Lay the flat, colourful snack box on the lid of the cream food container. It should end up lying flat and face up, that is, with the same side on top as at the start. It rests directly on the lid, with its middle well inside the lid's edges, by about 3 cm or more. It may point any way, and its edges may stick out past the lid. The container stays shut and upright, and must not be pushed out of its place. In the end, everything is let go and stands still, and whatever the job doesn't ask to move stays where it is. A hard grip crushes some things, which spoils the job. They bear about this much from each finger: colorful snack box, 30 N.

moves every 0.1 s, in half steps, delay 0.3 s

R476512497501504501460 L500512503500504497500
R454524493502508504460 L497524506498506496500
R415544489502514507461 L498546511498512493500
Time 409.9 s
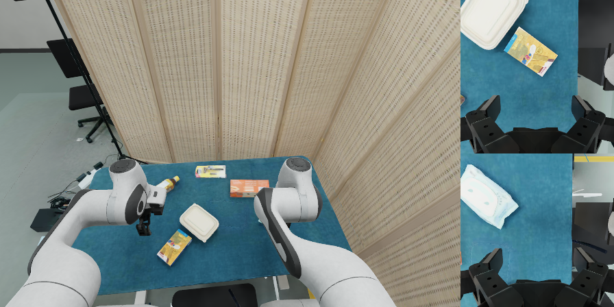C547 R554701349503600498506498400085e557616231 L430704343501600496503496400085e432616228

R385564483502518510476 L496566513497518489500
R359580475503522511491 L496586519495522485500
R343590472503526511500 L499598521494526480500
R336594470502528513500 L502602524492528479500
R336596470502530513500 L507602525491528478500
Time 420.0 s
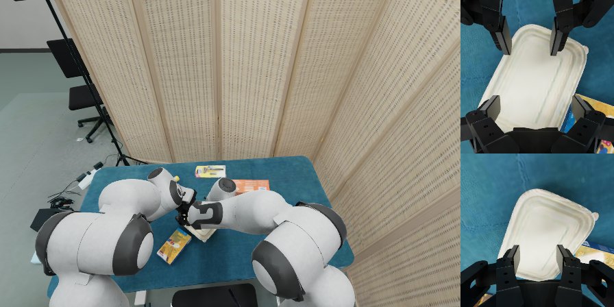C547 R477747372471595508476501403045e540614292 L462751375537593491476500403085e436614293

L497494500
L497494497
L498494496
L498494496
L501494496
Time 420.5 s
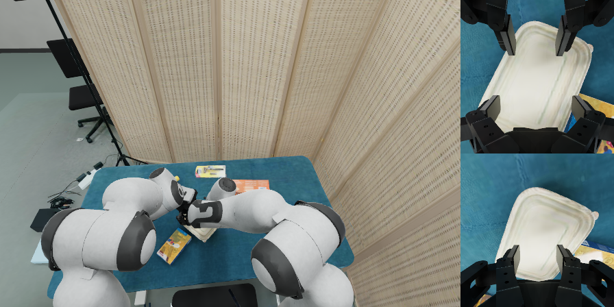C547 R477748372470595507476500403045e539614293 L462753376536593491476499403085e437615295

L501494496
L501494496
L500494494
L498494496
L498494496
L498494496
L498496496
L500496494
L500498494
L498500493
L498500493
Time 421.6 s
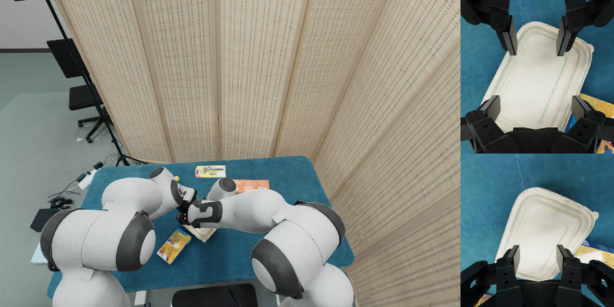C547 R477748372470595507476500403045e539614293 L462752376536593491476500403085e437615294

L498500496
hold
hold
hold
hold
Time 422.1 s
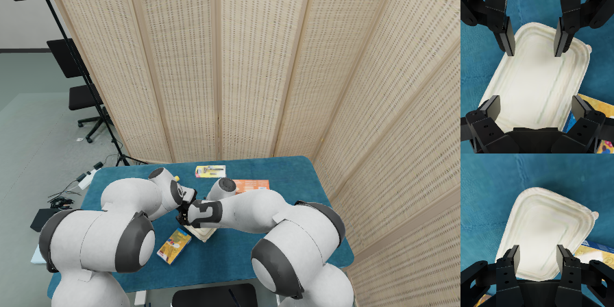C547 R477748372470595507476500403045e539614293 L462752375536593491476500403085e436615294

R491498481500504500500 L480498489500506500500
R479498461500508500500 L461496480500510500500
R462496432500516500500 L429494464500516500500
R452496408501522499500 L404490454500522503500
R439494383504528498500 L379490442500528503500
R435492368504532498500 L367490434500532503500
R442496369506536497500 L370496434501536501500
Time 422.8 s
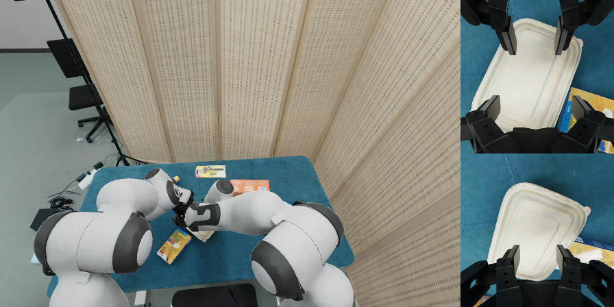C547 R473748368470595507473498404045e538614292 L457752373537592489472500404085e435614292

R448498377506536497500 L379502436503538503500
R463506402506532500500 L403512448502534504500
R473512426504528501500 L424520459502530504500
R489518457504518501500 L451526473500520503500
R496522477504510501500 L468530484499514504500
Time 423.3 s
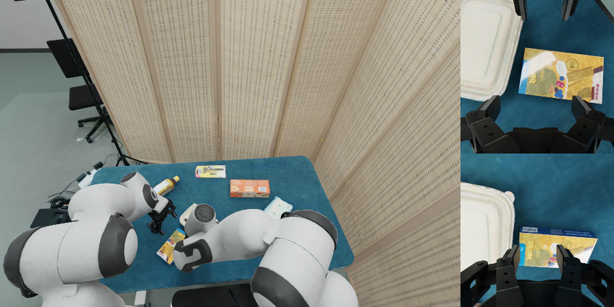C547 R459749345473596512454498411045e536613285 L434751362535592482454500411085e429612287

R500518492504504501500 L479526494499508504500
R500514497 L483522501499506507500
R497512497 L482520505499506507500
R496512496 L482518508500506506500
R494512495 L482518508500506506500
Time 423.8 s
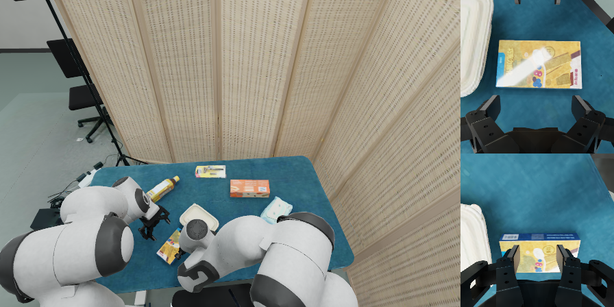C547 R457751338475596516446499416045e535613283 L428753356534592480447501415085e427612286

R494512495 L482518508499506507500
R494512495 L482518508499504507500
R496510496 L488516508
R499504499 L493512510
L497506509
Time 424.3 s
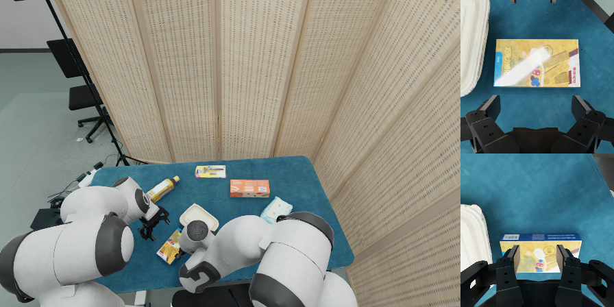C547 R457752337474595516446500416045e534613283 L427754356533592480445501416085e427612287

R500496503 L500502508
R500496503 L503498506
R499496501 L504496501
R499496501 L504496498
R499496501 L503496497
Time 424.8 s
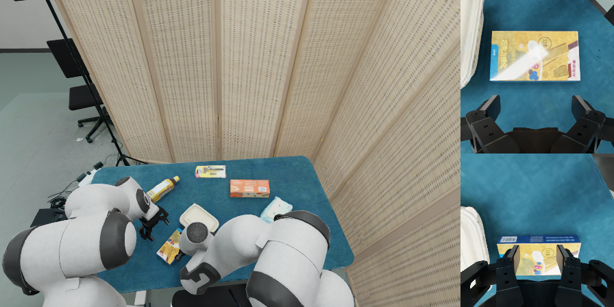C547 R456753337474595517446500416045e533614284 L425756357531593479445499417085e428613289

R499496501 L501496496
R499496501 L501496496
R499496501 L501496496
R499496501 L501498496
L503498497
L503496497
L503498497
L503498497
L503498497
L503498497
R503524500 L503522497
R501552501 L504546496
R499580501 L506574497
R494608500 L507598501
R493596499 L510588507
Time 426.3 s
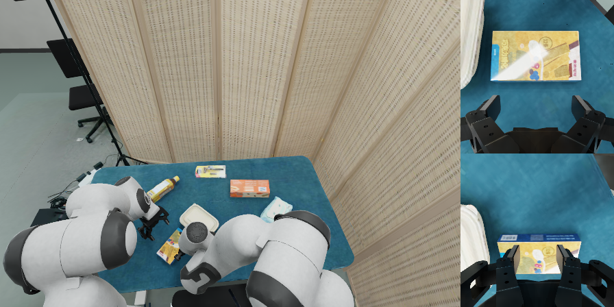C547 R456753338474595517446500416045e531615286 L425757357531593478445499417085e428614291

R489584500 L509580508
R486568506 L509568511
R483552509 L508552518504500496500
R485542508 L508544521504500496500
R482532511 L512534519504500496500
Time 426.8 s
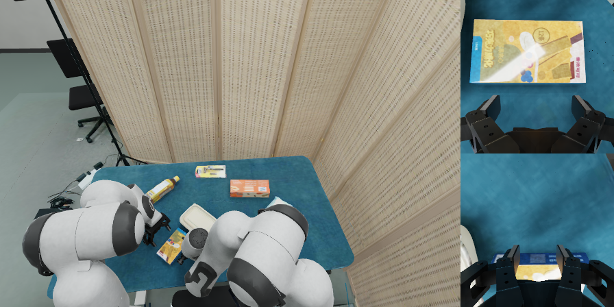C547 R457767337475595516446500416045e524619292 L426769354529593477445497417085e429617298

R479526511 L516526515505500494500
R478520512 L517522514505500494500
R478518512 L517520511506498497500
R481518512 L517518508506498497500
R481520512 L519518504
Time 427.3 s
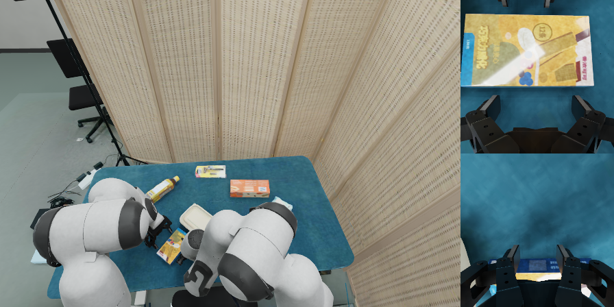C547 R455770338475595516446500416045e520622294 L427772354530593477444497417085e430618302

R476520514 L524518498
R474522516 L528516493
R474522516 L529516492
R476520514 L527512495
R472520515 L529510492
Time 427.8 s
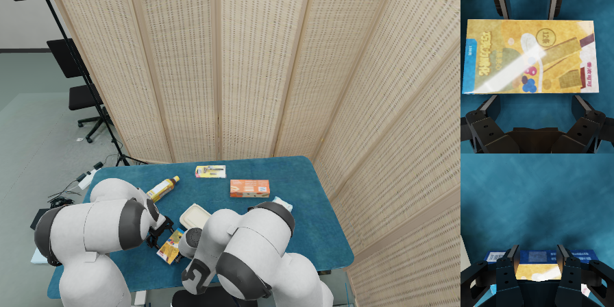C547 R453770340474595517446500416045e519623295 L429772353530593477444497417085e430618302

R470518518 L534510488
R464518521 L539510484
R458518524 L543508480
R457518526 L546508480
R457516526 L545506479500500494500
